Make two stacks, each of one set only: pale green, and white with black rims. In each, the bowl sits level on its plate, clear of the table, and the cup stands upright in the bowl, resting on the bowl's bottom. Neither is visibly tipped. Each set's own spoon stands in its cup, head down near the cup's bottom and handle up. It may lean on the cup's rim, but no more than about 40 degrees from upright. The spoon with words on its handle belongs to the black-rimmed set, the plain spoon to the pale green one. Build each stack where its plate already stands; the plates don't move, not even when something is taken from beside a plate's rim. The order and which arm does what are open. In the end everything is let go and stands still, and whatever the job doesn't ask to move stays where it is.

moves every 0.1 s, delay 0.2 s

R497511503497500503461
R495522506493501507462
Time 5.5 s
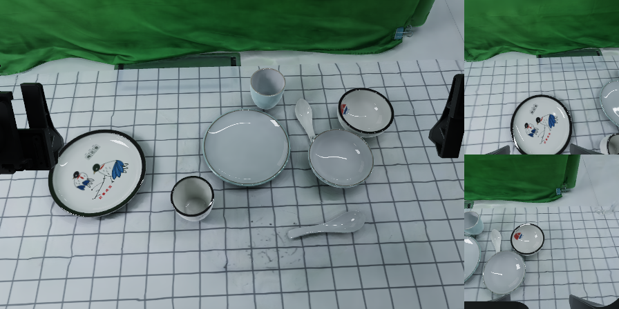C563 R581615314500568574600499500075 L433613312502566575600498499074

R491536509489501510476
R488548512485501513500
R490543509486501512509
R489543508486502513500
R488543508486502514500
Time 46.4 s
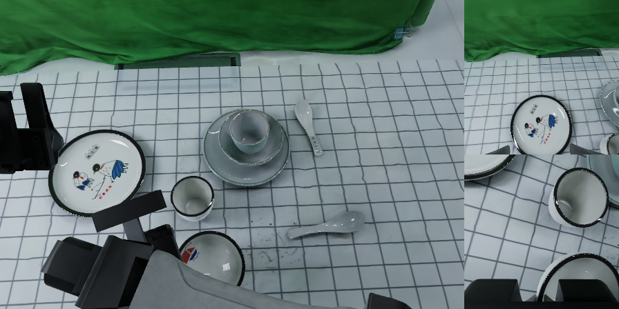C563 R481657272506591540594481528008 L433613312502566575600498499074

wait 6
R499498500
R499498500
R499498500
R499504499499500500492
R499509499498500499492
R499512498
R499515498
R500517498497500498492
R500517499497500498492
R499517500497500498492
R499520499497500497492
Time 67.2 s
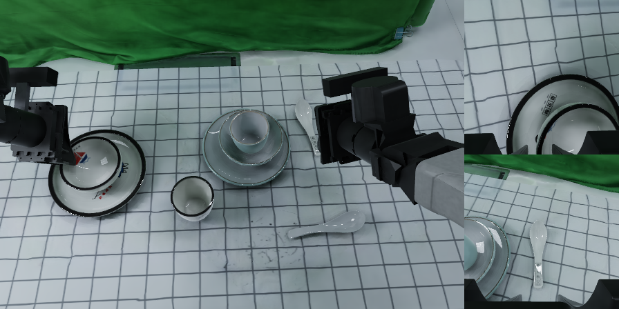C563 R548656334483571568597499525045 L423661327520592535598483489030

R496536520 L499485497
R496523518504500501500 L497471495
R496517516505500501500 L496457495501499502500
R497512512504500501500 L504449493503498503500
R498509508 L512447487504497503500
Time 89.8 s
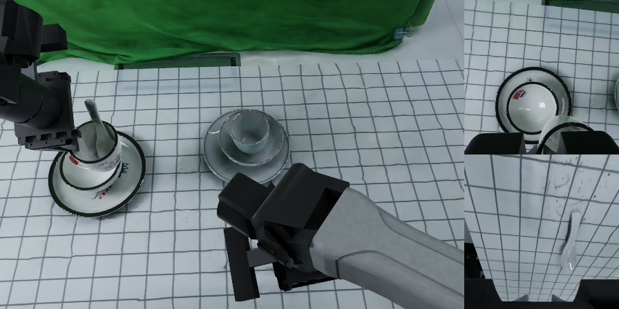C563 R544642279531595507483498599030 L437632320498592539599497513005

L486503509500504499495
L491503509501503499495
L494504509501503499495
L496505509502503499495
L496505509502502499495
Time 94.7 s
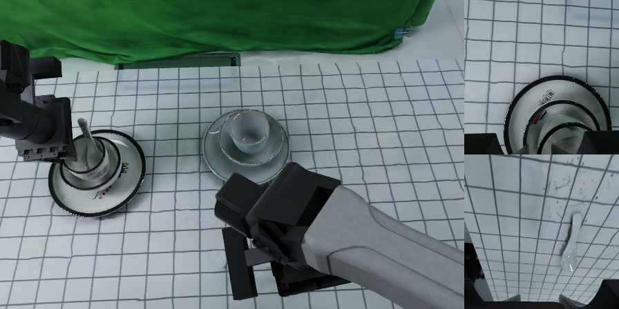C563 R543644280533594505483501599047 L427653325500593538599496509028

R479515531503500504500 L499490498
R479515531503499503500 L499482496
R483511526502499502500 L500468492
R489507518 L500457488
R495501510 L500461486
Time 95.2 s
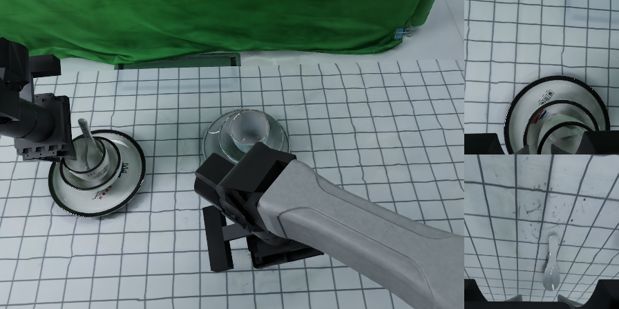C563 R535652290532595505484500599045 L427651325500593538599496509027

R497496506 L500463474
R497496506 L500466463
R498497505 L501468457
R500499503 L500473452
L500481451496500500500
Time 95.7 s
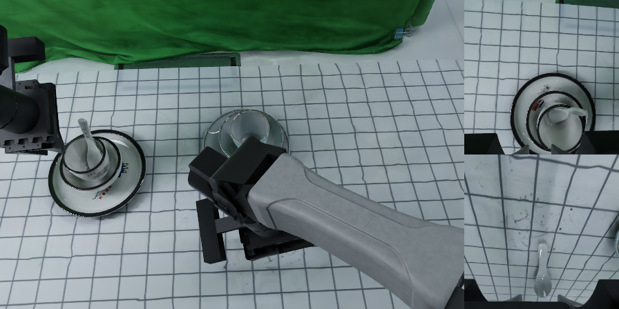C563 R533653293531595507483498599045 L427638321500592540599496509027

L500488453495500500500
L500492460495500500500
L500494466496500500500
L500494471497500500500
L499495475
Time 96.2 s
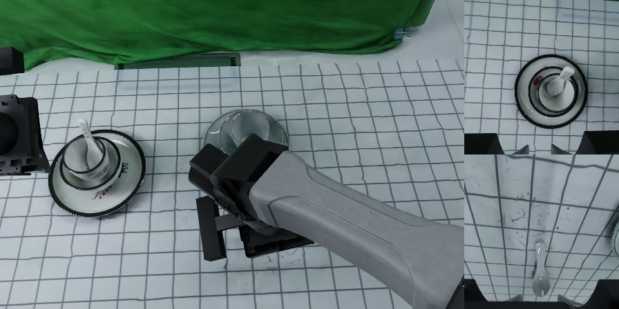C563 R533653294530595507483498599045 L428630308500592540599496509027

L499495478
L499496479
L499497479
L499497479
L499497480
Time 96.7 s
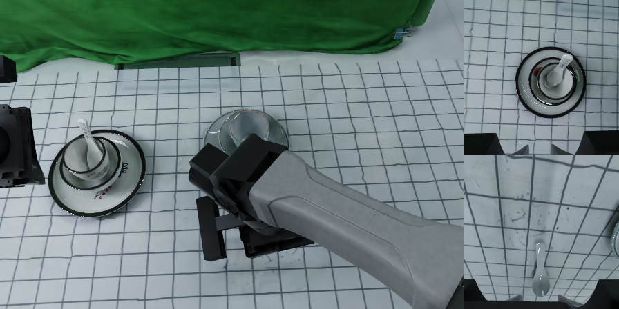C563 R533653294530595507483498599045 L428628304500592540599496510027

L499498483
L500500486
L500501488
L499501489
L499501489
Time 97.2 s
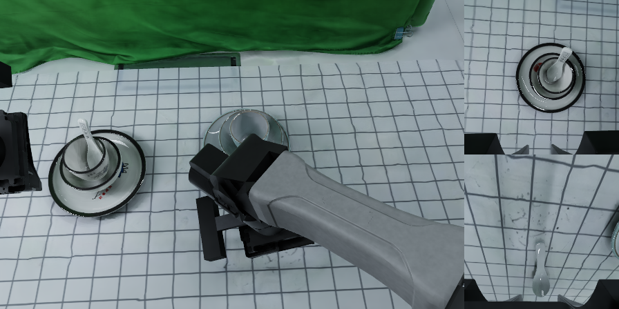C563 R533653294531595507483498599045 L428627301500592539599496510027

L499501489
L499500490
L500499494
L500499498
hold
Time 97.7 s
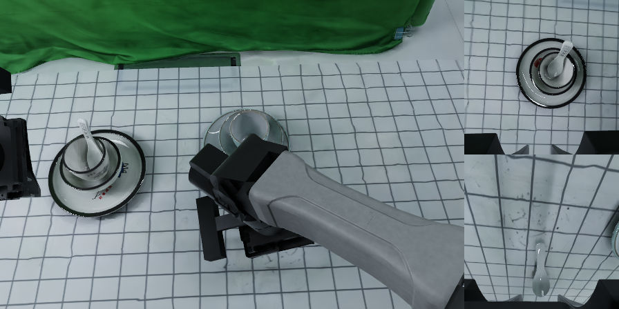C563 R533653294531595507483498599045 L428627298500593538599496510027

hold
hold
R503510501
R506521501
R508534501
R508542503
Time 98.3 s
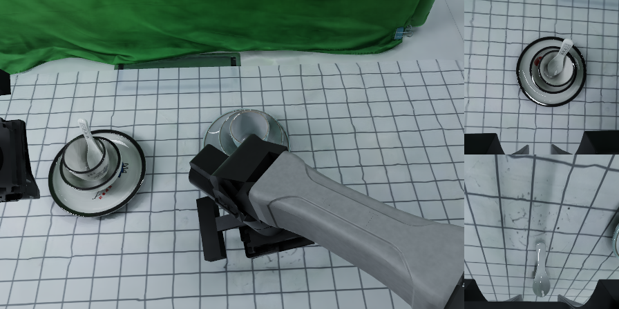C563 R533654294531595507483499599045 L428627298500593538599496510027

R502533506
R499530508503500503500
R496528509504500504500
R497525508503500504500
R499523506502500502500
